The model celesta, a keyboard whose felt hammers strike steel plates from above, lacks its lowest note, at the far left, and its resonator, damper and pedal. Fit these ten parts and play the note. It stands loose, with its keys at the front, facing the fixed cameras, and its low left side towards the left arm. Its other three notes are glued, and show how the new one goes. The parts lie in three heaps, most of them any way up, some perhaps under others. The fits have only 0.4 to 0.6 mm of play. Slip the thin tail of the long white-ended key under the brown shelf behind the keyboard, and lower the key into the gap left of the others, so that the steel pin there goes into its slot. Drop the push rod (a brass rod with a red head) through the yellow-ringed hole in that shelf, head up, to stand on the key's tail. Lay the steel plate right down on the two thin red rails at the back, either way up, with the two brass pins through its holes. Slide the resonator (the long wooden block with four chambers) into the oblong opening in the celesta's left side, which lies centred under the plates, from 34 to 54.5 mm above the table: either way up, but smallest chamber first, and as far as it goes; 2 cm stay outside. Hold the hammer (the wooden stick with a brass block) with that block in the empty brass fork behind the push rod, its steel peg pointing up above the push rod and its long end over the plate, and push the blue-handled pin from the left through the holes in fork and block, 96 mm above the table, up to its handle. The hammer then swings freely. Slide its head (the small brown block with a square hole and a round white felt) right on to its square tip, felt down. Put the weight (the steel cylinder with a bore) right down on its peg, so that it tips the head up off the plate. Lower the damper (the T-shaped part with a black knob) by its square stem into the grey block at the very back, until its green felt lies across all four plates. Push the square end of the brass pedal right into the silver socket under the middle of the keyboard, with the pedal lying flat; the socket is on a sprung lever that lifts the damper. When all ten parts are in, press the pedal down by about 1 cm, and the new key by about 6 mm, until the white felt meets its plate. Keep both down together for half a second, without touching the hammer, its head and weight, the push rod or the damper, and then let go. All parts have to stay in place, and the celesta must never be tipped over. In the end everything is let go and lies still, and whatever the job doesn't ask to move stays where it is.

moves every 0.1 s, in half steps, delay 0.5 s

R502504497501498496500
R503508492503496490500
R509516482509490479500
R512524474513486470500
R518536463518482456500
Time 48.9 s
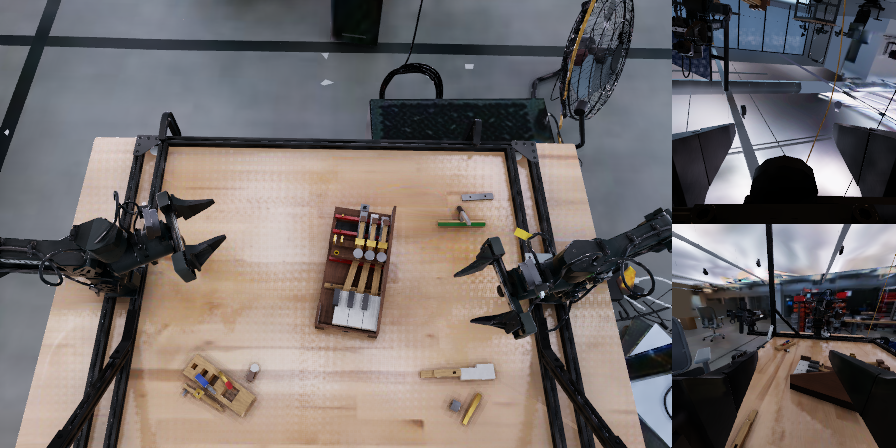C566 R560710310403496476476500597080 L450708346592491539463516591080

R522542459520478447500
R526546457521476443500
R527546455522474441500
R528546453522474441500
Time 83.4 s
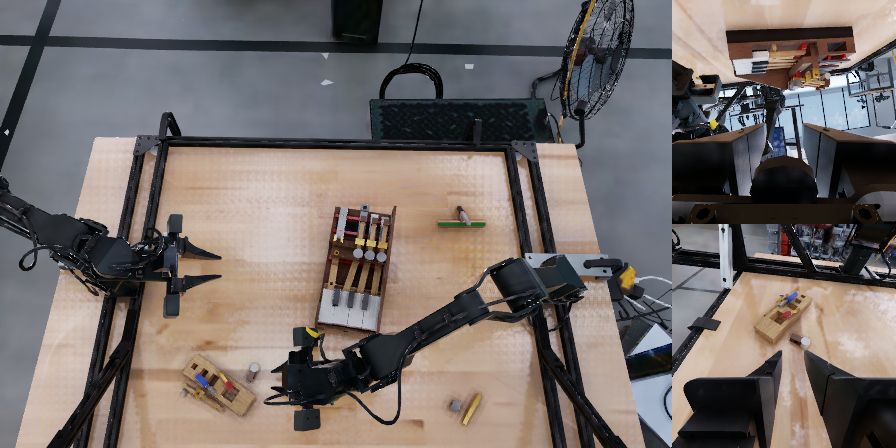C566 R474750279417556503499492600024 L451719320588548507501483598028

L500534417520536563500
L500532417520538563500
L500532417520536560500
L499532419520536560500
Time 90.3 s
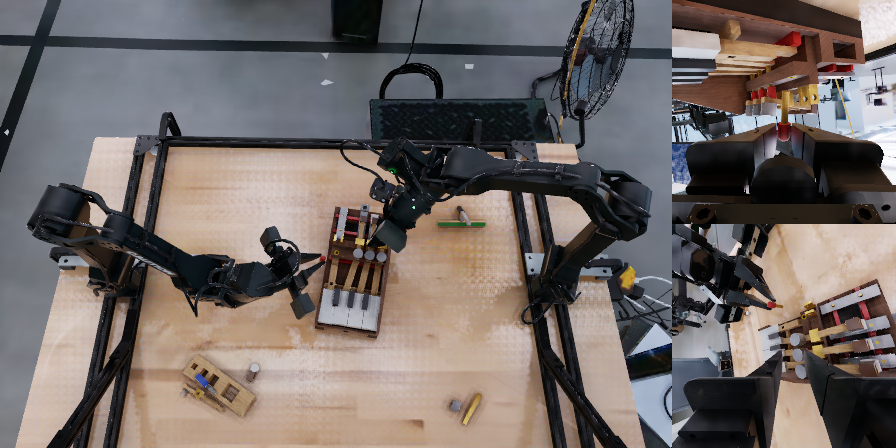C566 R522726342445577466528555579024 L501731339581527552448493585010

L500512500
L499508502
L499504502
hold
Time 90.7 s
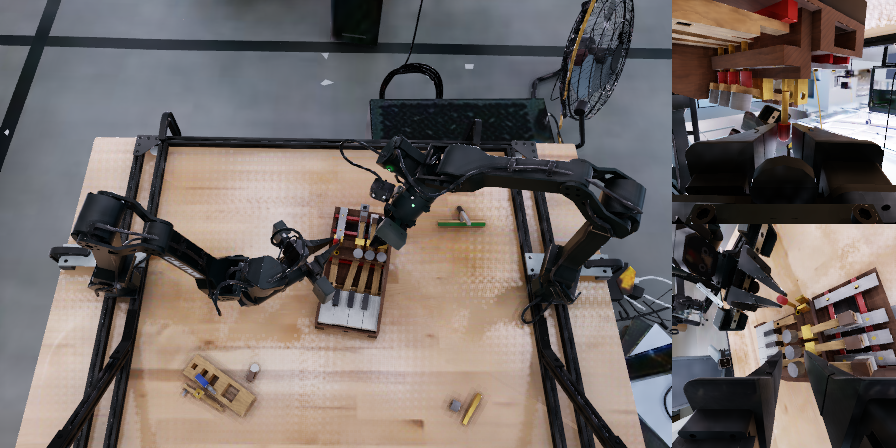C566 R522728343446577465528555578024 L504733344578518559440500580010

hold
hold
hold
R494498501501498498500 L504506498496500499491
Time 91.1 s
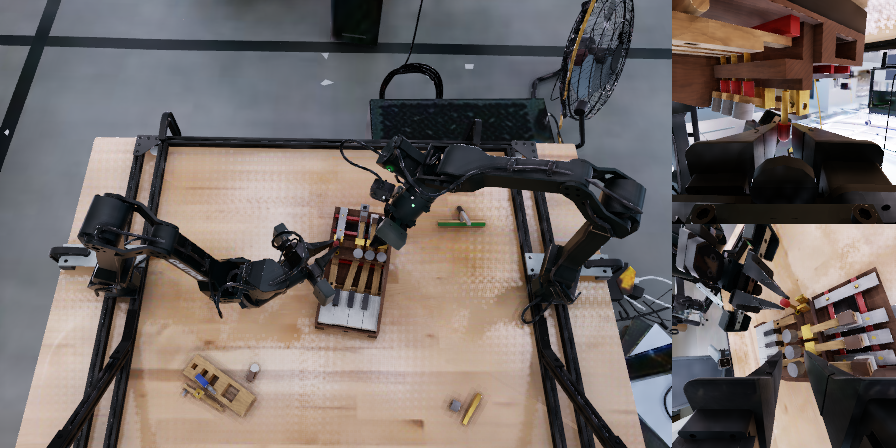C566 R522728343446577465528555578024 L505734344579518559440500580010

R489498504505496496500 L505510496491500498491
R478496509510490493500 L502508497493500500491
R469494511517484491500 L501504498
R458488518522478487500
R451486521527474485500
R456492524528474483500
R461498528529474482500
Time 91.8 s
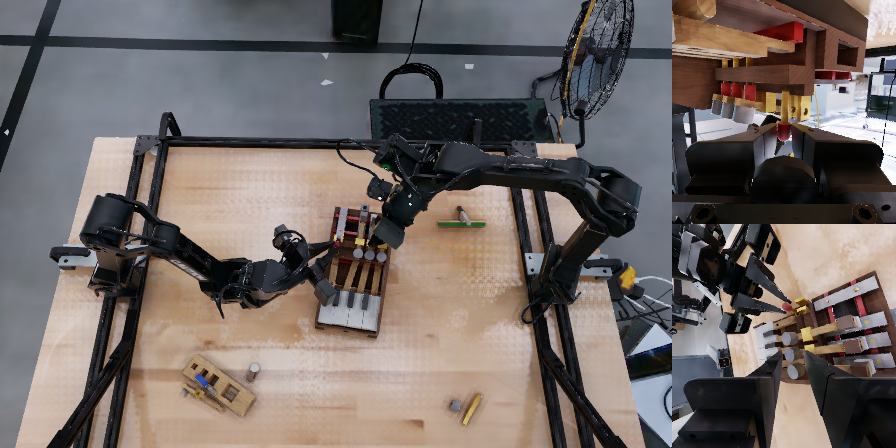C566 R520728344449579466528553581024 L505735344578520559439504579010

R478512539529472482500
R492522547529470482500
R503528545526474482500
R504526541522478484500
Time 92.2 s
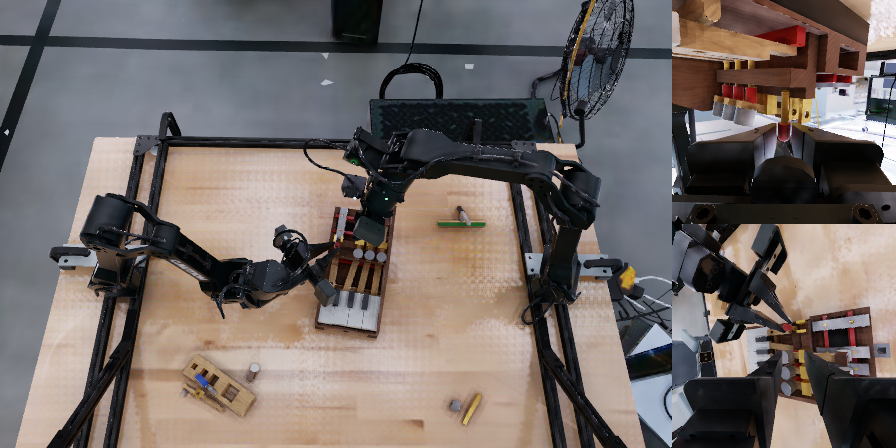C566 R512726347463589472517536592024 L505735344578520559439504579010

R505518526514486491500
R502510517509490494500
R501504508
hold
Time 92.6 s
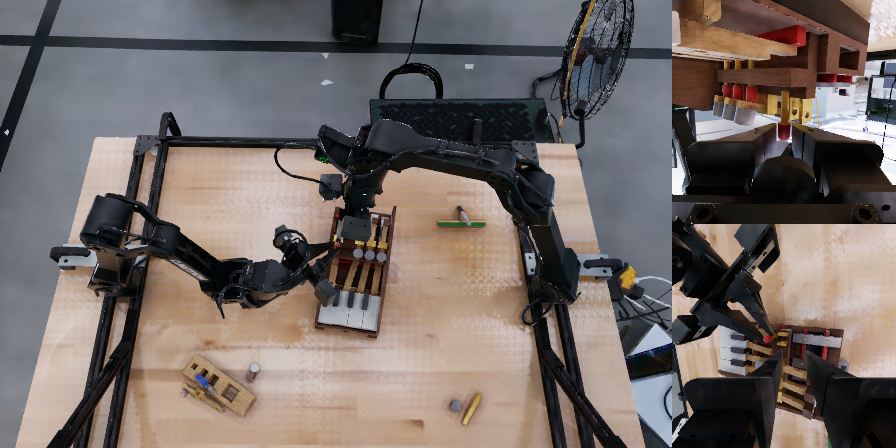C566 R509730356480597484501516599024 L505735344578520559439504580010

hold
hold
L501504498
L500508497503500500491
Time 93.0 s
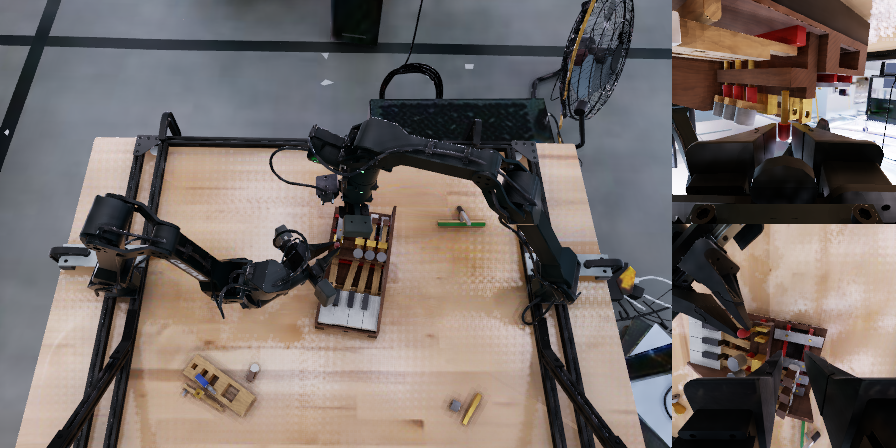C566 R510732360486598490494509599024 L505735344578520559440504580010

L500506497
L500506500
L499506502
L499508502
L499508502
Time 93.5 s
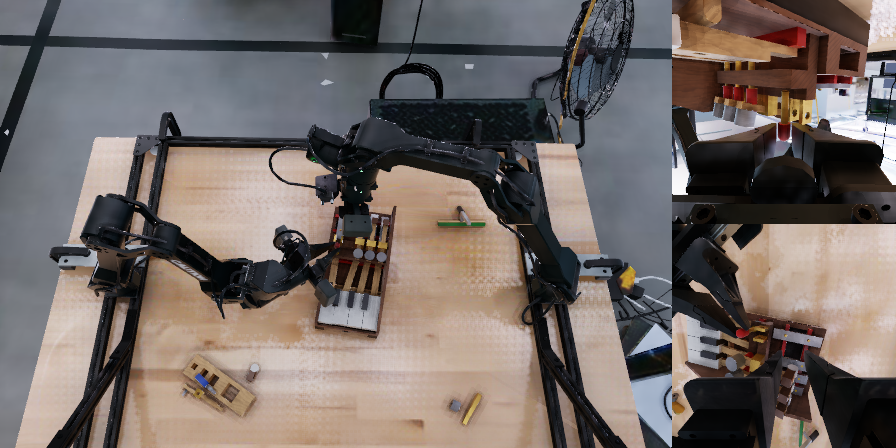C566 R510732360486598490494509599024 L505736344578520559440504580010

L497510500
L499510502
L497510500
L497510500
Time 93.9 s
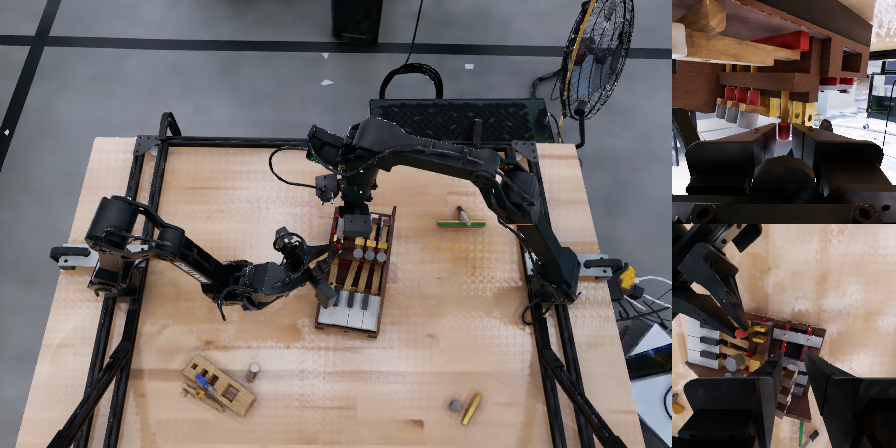C566 R510732360486598490494509599024 L505736343579519559440504580010

L496510502
L497508500
L497508500
L497510500
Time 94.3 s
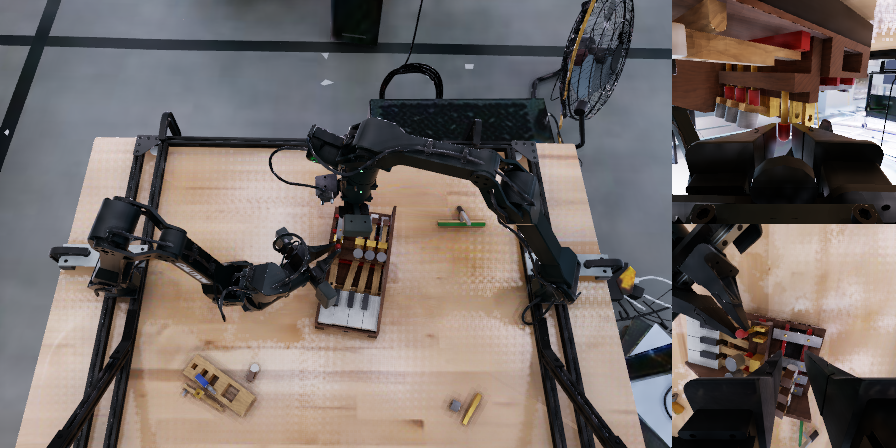C566 R510732360486598490494509599024 L506736343579518559439505579010

L497508500
L497508500
L497510500
L497508500
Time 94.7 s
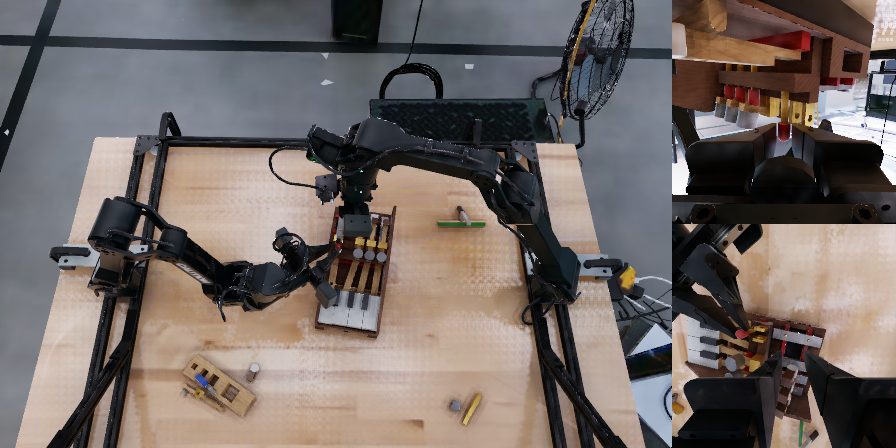C566 R510732360486598490494509599024 L506736343579517559439505579010

L497506500
L497506500
L497506500
L498508503
L497506500
L497502500
L497498500
L496498502
hold
L494502501
L496500502
hold
L497500500
L496502499
